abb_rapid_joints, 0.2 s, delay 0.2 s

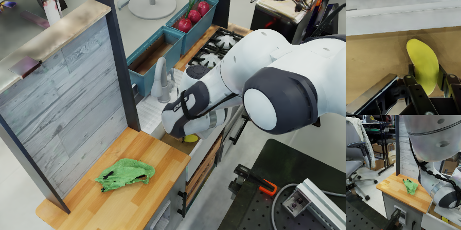R joints -21 81 -2 -74 12 161 -32, 617 -260 50, 11 0 -99, 2 100 0, 30. Camera 272 285 976, 37 -51 -78, -81 -59 0
MoveAbsJ [-21.2,81.1,-2.0,-74.0,12.4,161.0,-31.5], vmax, fine, tool0;
g_MoveTo 30.0;

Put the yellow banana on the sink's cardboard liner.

MoveAbsJ [-21.4,82.4,-1.9,-72.2,11.3,160.7,-30.2], vmax, fine, tool0;
g_MoveTo 0.0;
